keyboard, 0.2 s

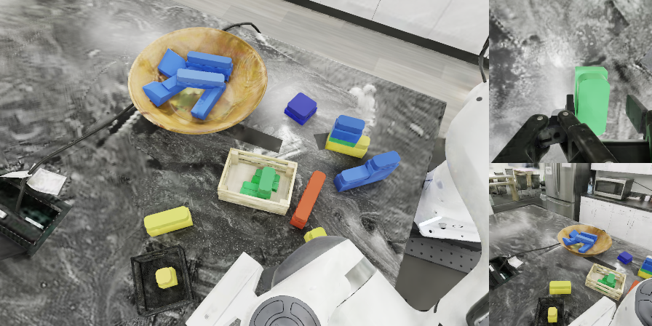R 48 672 -8, 2 100 1, 64 -2 76, 56. Camera 697, 1 89 45, 100 -1 0

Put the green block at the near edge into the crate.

> x41
